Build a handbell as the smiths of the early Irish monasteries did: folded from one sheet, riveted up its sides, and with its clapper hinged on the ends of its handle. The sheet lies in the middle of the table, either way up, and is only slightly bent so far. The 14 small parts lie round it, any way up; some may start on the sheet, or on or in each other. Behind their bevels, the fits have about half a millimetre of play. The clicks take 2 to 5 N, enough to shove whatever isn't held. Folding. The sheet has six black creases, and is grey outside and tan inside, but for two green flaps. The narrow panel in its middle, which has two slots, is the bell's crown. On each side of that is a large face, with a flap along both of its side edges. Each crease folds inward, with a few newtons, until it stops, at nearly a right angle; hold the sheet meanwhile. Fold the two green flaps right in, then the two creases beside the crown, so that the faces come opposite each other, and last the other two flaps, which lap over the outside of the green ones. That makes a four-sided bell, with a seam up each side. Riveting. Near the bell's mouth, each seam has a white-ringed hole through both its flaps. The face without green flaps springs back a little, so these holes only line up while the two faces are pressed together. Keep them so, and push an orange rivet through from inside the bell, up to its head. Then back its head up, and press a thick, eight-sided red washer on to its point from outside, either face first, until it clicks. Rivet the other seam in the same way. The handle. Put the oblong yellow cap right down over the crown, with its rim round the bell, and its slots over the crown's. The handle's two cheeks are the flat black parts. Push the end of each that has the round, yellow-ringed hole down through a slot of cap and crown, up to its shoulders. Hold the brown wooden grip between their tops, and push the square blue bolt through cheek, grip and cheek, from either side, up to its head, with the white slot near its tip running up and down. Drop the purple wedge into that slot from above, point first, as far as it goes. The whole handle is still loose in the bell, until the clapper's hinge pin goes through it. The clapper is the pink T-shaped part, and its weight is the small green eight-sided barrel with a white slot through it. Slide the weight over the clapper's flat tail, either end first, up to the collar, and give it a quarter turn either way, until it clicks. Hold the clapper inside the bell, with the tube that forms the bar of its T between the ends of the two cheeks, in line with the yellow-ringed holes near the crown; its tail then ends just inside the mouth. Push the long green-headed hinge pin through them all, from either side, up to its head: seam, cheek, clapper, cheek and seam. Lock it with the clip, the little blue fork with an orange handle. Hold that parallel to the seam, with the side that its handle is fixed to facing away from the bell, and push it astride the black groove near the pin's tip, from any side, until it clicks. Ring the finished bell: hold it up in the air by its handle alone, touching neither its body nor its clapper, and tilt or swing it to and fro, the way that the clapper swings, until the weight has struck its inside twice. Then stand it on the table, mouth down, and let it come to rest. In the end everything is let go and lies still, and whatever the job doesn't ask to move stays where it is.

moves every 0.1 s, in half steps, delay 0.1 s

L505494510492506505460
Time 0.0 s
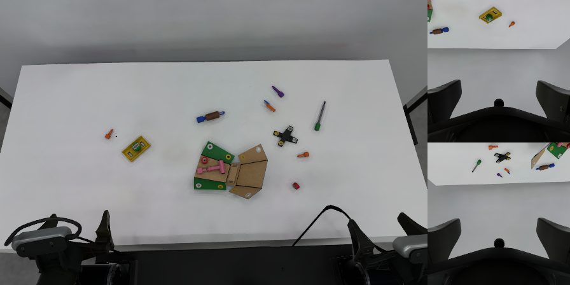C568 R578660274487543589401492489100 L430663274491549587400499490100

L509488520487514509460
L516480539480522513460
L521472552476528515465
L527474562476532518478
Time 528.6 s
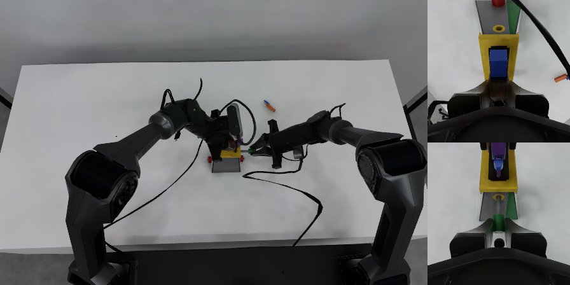C568 R526723332434575496496502600014 L508706330552585503495499600021

R489502495 L507506493
R489502495 L507506493
R489502495 L507506493
R489502495 L507506493
R489502495 L507506493
R489502495 L507506493
R489502495 L507508493
R489502495 L508506491
R489502495 L507506493
R490502494 L508506491
R495502497 L506508494494500501490
R499502497 L504510498
R501502498 L502516497494500501490
R503502499 L502520494493500503490
L498524492492500505490
L498530489492502505490
R503502499490500501490 L498528489492500505490
R501502498483500501490 L499528490492500505490
R501502498480500501490 L499528490492500505490
R501502498477500502490 L499528490492500505490
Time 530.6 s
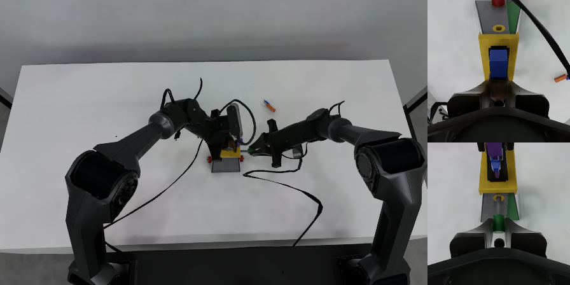C568 R525723332433574492495507600014 L507706331552585503496499600022

R498502499482502503490 L499528490492500505490
R497502498486504503490 L499528490492500505490
R495502497500506500490 L499528490492500505490
R495500497510506499490 L499528490491500503490
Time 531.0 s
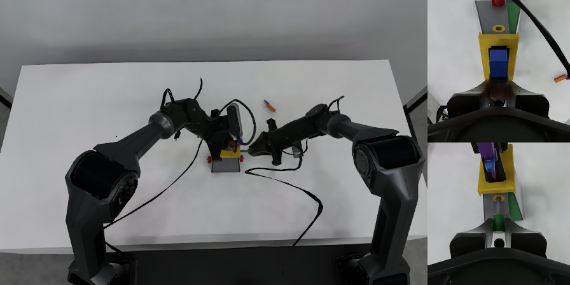C568 R525723332432572486495515599014 L507706331552586503496499600022

R495502497518506497490 L500528488491500503490
R494500498521506497490 L499528490491500503490
R494500498522504495490 L499528490492500505490
R496502500522502495490 L499528490492500505490
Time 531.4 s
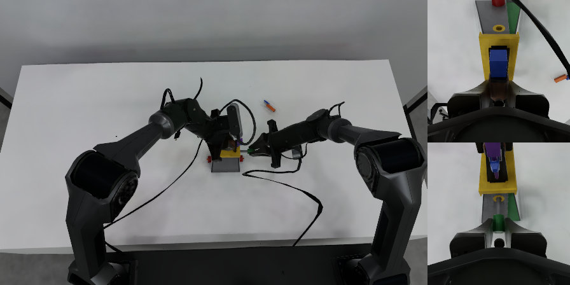C568 R525722332432573494497506600014 L507706331552586503496499600022

R497500501522502495490 L499528490492500505490
R502500501523500494490 L500528488491500503490
R502500501520498494490 L500526488491500503490
R502500501519496493490 L500526488491500503490
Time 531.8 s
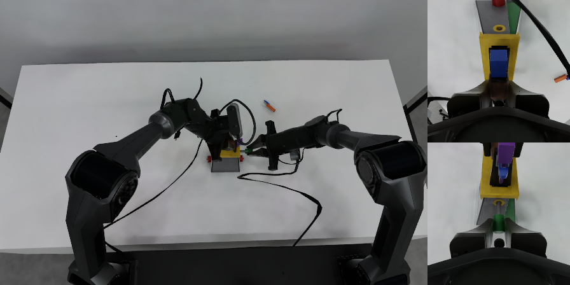C568 R523722332433574502497494600014 L507706331552586503496499600022

R504502500505496496490 L500528488492500505490
R509504501494494498490 L500528488492500505490
R511502502487496499490 L500528488491500503490
R509502501481496500490 L500526488491500503490
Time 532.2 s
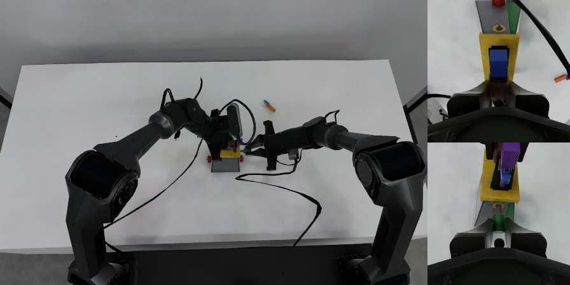C568 R522722332433575502496493600014 L507706331552586503496499600022

R510504499478496500490 L500528488492500505490
R510504499478498500490 L499528490492500505490
R508504498480498501490 L500528488492500505490
R508504498481500500490 L500528488492500505490
